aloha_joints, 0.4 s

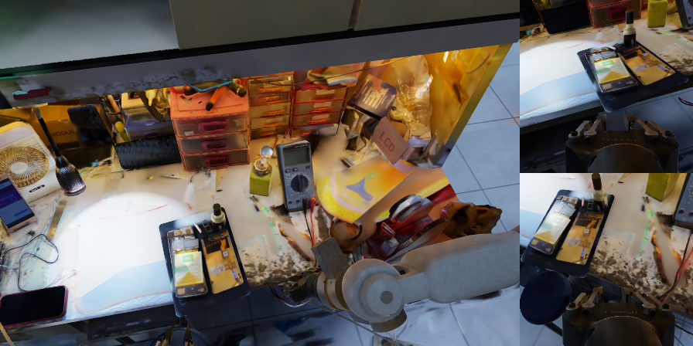R joints -16 55 -60 118 110 -13 68, 383 16 72, 44 26 -86, 26 -95 -16, 29. L joints 84 -16 13 -115 -51 -2 -25, 384 265 19, 76 -25 -61, -39 -91 -12, 28. Camera 141 164 923, 53 -19 -83, -34 -94 0
[1.471, -0.283, 0.220, -1.999, -0.893, -0.042, -0.444, 0.28, -0.278, 0.965, -1.048, 2.066, 1.915, -0.227, 1.189, 0.29]

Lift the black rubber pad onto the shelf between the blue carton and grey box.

[1.476, -0.324, 0.277, -1.938, -0.608, -0.080, -0.490, 0.27, -0.227, 0.804, -1.073, 2.188, 1.869, -0.341, 1.088, 0.28]
